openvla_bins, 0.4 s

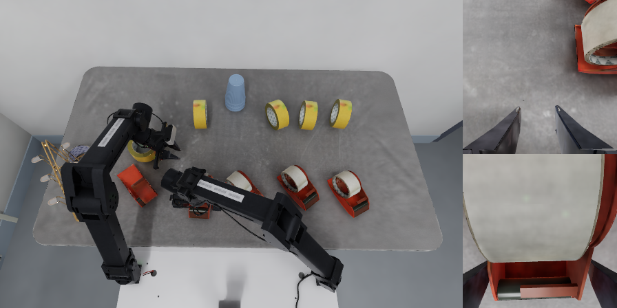R -104 171 872, 1 40 92, 100 6 -4, 80. L -190 -1 908, 56 39 73, -7 90 -42, 28. Camera 907, 1 -42 -91

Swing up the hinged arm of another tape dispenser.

128 130 128 142 130 128 237 128 128 128 128 128 128 80
